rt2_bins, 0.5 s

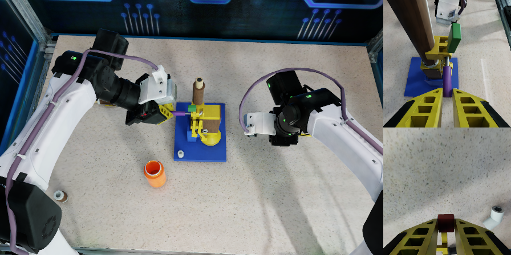R 372 -190 95, 23 -4 -97, 97 -1 23, 17. L 354 96 224, 1 -75 -66, -100 -3 2, 9. Camera 34 34 826, 43 1 -90, 4 -100 1

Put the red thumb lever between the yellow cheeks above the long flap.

0 130 166 161 156 72 108 255 128 128 128 128 128 128 255
